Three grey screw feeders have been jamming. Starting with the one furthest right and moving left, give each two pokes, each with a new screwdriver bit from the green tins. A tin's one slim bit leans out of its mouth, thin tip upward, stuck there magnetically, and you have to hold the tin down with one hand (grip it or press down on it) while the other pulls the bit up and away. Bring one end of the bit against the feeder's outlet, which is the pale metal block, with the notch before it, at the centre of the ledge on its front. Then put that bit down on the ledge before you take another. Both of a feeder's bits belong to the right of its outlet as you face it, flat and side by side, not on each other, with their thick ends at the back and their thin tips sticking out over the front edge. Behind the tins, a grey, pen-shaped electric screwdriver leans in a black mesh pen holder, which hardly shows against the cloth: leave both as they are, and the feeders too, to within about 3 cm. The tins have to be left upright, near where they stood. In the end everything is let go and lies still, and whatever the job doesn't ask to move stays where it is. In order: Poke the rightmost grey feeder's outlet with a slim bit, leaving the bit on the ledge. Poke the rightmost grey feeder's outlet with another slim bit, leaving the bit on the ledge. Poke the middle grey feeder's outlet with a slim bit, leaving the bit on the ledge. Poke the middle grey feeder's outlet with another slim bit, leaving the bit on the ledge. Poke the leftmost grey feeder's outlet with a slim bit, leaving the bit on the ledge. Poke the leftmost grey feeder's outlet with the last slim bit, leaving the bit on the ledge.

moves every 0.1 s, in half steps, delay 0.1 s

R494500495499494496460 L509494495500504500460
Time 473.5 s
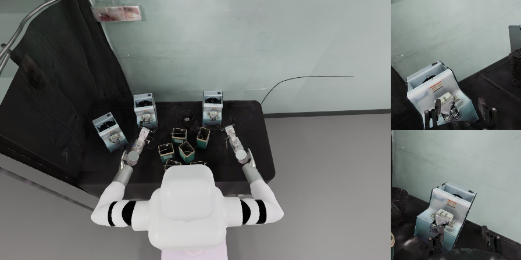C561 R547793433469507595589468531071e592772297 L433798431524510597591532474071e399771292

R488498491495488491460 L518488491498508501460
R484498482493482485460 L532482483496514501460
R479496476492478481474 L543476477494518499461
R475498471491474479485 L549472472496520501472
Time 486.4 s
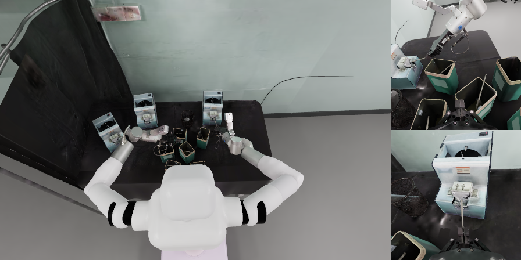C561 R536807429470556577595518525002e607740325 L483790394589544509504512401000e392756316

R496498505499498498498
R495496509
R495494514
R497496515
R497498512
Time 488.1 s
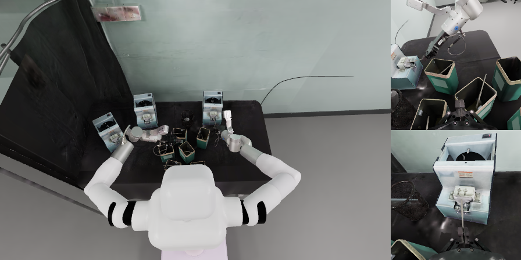C561 R535807432469556577595518525002e605741327 L483790394589544509504512401000e392756316

R536492487493530498498
R517492509493532501498
R503498523494528502498
R496498524498520501498
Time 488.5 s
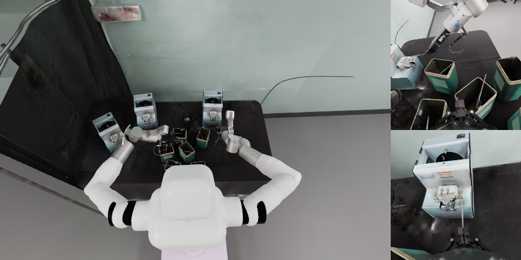C561 R541806432486560578598517505002e605741327 L483790394589544509504512401000e392756316

R497498522500512500498
R498502520498506501498
R496500518498504501498
R498500517499504498498
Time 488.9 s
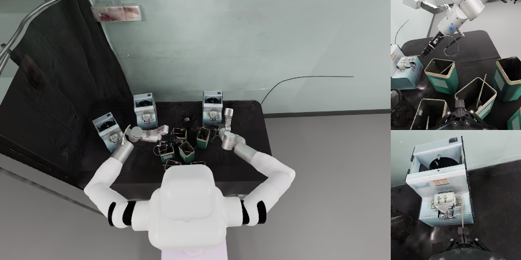C561 R540806436492561579598518497002e600744330 L483790394589544509504512401000e392756316

R497500515499504498498
R497500515500504500498
R497500512500504500498
R499500508
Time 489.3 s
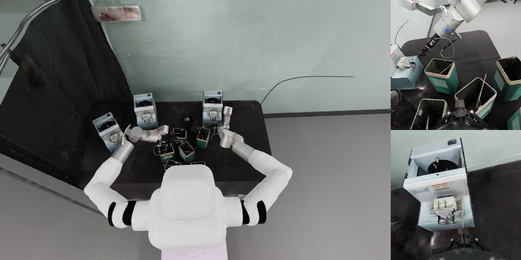C561 R540807439494561579598517494002e598745332 L483790394589544509504512401000e392756316

R500498503
hold
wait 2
R502504503
R502510506
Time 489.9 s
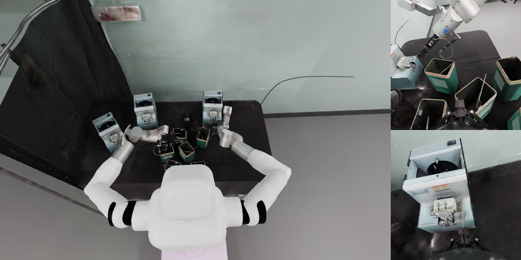C561 R539807439495561579598517493002e597745333 L483790394589544509504512401000e392756316

R504512505502502499498
R501512502
R500518497
R500514497500500500514
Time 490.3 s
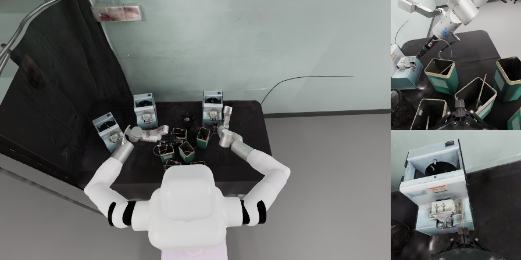C561 R540808441496561579598517492002e596746333 L483790394589544509504512401000e392756316

R498508497500498500512
R498506497500498500509
R500506497
R500506497
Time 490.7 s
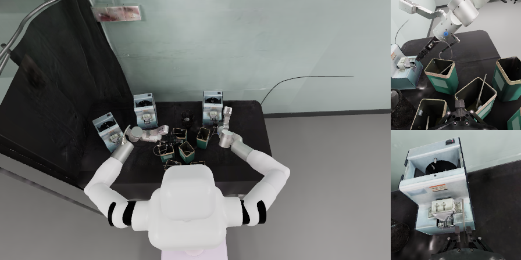C561 R540809441495560580598518493013e596746333 L483790394589544509504512401000e392756316

R502506499
R502504499
hold
hold
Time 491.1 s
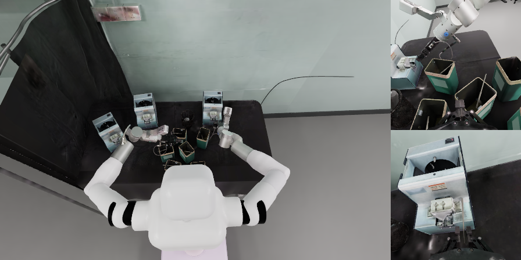C561 R540809440495560580598518493013e596746333 L483790394589544509504512401000e392756316

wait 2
R501492492
R502482483
R497468470499498498500
R492458461499494498500
R472452464496478495500
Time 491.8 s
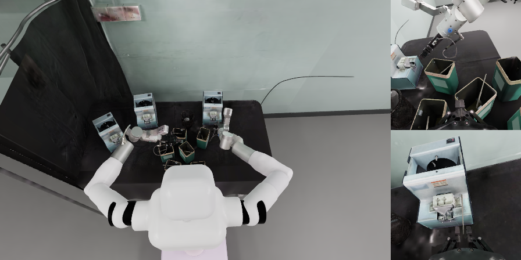C561 R539806435495561579598516494013e599744331 L483790394589544509504512401000e392756316

R459452466494468492500
R447448468497464492500
R444450467498464494500
R446458466499466493500
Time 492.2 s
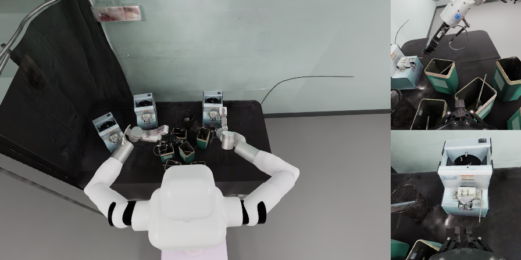C561 R530797427480565573598512516013e604739330 L483790394589544509504512401000e392756316

R447464465499466493500
R466478476499478496500
R471484472497480492500
R459492454493470491500
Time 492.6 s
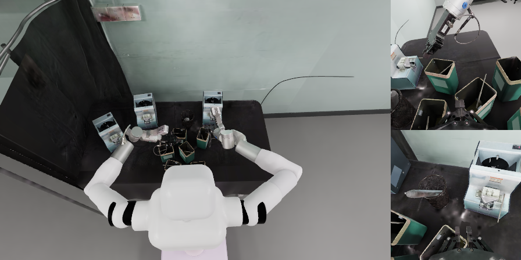C561 R522792422469566568594508534013e605735330 L483790394589544509504512401000e392756316

R465490469496478495500
R474494467495480494500e498500501
R465498449491472489500e498498504
R471494462495480494500
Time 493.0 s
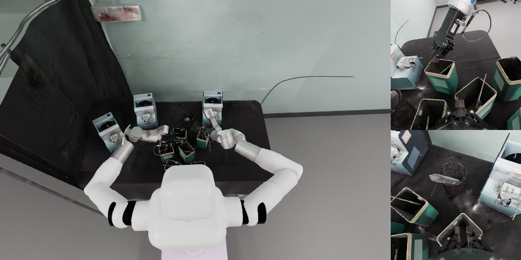C561 R515792412462573557585504552013e605733331 L483790394589544509504512401000e392756316

R471490462497480492500
R467494445493472488500
R473492462495478494500
R475492464495478494500
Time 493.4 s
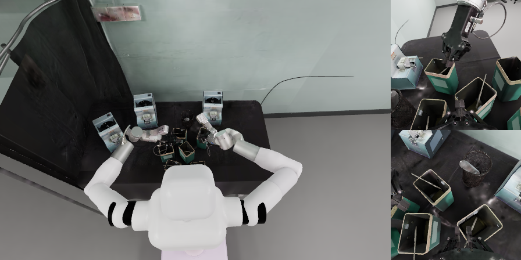C561 R509791402458578547576502565013e605732332 L483790394589544509504512401000e392756316

R471494446493472488500
R475490461497480492500
R477492464498482494500
R478498456495478491500
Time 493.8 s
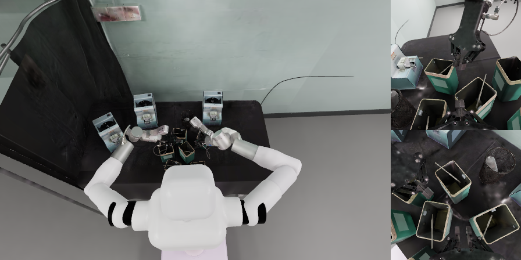C561 R505790395456582538566501575013e603730334 L483790394589544509504512401000e392756316

R474496454495478491500
R486496475499488496500
R487498480498490497500e496476511
R490500477498490497500e495472514
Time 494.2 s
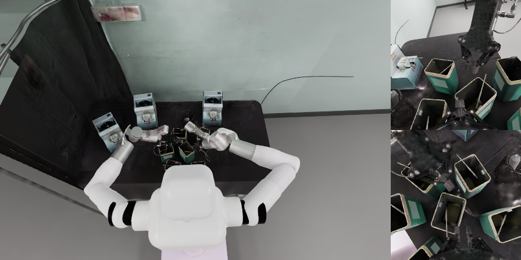C561 R501790387457585530556500583013e602729336 L483790394589544509504512401000e392756316

R490496480499490496500
R491498482499492496500
R491498485499492498500
R493498485499492498500e496478508
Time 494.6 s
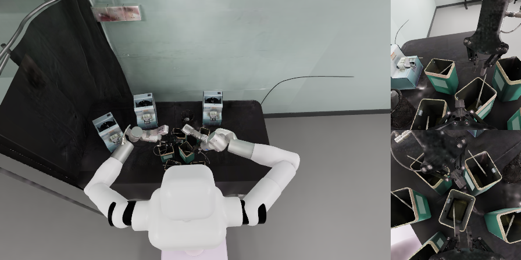C561 R500791382457587525551500586013e601725338 L483790394589544509504512401000e392756316

R493500485499494496500e496472511
R492498486500494497500
R493496491
R496498495
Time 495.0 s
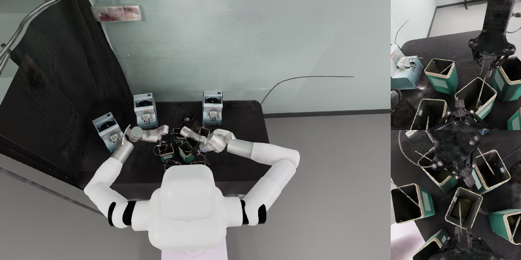C561 R499791380458588523547500588013e600722340 L483790394589544509504512401000e392756316

Re498488504
Re498488504
R500496500
R497496500
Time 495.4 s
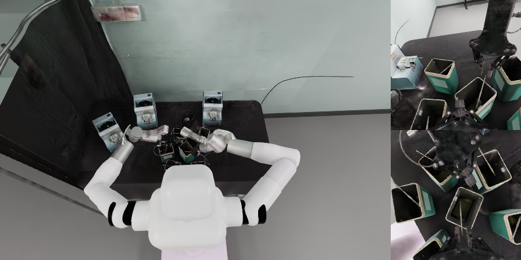C561 R499791379458588523547500588013e600721340 L483790394589544509504512401000e392756316

hold
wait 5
R498508501500498500500 L506512501
R497516500 L510522500503502500500
R500518503499498498500 L512526499
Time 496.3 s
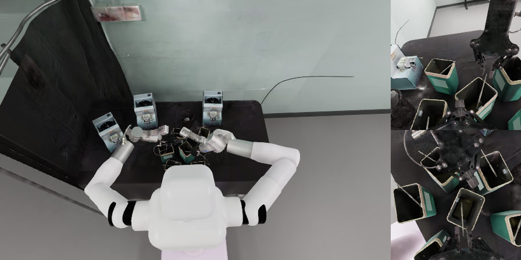C561 R498792379457588522546500589013e600720340 L483791394589544509504513401000e392756317

R500516500 L509522498
R500514503e496488505 L506518498
R500516503e495488506 L503516498
R499514506 L502514499e498494504
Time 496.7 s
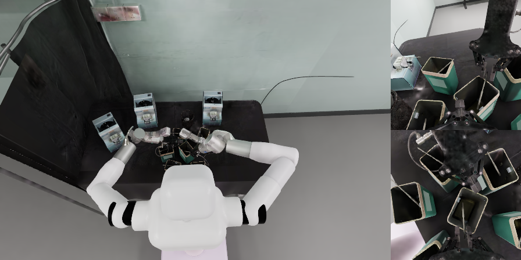C561 R497795379457588521545500589013e599720341 L485795394589544509503513401000e394757317

R499514506 L503514500e496494505
R498516504 L500514500
R500512500 L498510501
R500504500 L497508500
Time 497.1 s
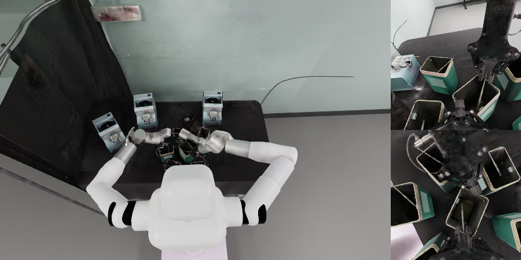C561 R497797380457588521545500589013e598720342 L486797394590544509503514401000e394757318

L497508500
L499510498
L497510500
L497508500
L496508498
L496508498
R504502505 L498508497
R505502506 L498508497
R505502506500500500487 L498508497
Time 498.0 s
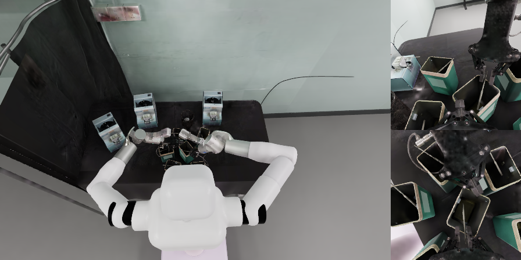C561 R497797380457588521545500590013e598720342 L486797394590544509503514401000e394757318

R505500506500500500487 L496508498
R503500500500500500494 L496508498
L496508498
L496508498
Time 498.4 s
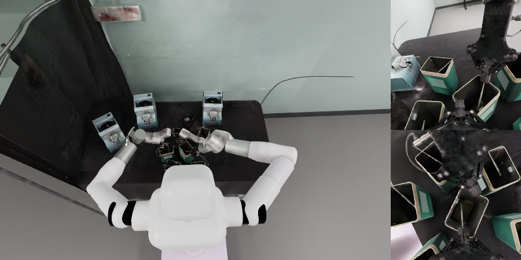C561 R497797380457588521545500590002e598720342 L486797394590544509503514401000e394757318

L496508498
R504496499 L496508498
R506490498 L496508498
R514480495 L496508498
R518474491 L496508498
R517462489 L496508498
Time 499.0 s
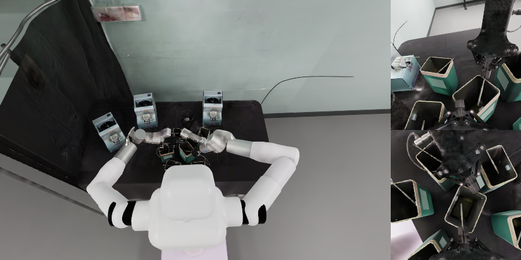C561 R499795380458588521545500589002e599719341 L486797394590543509503514401000e394757318

R517458489 L496508498
R514464492e517470486 L497508500
R519458488e521464481 L486482498
R527446486 L475456497
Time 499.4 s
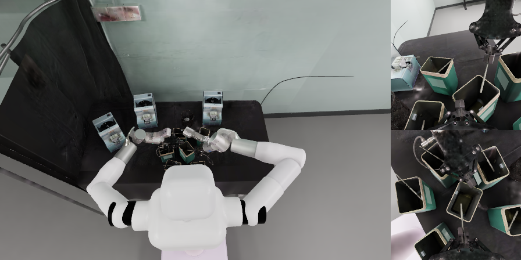C561 R503788378458588521545500589002e603715338 L486797394589544508503513401000e394757318

R518464494 L481460502e477476500
R503486500 L495482504e488484504
R498498497
R498498497 L500496500
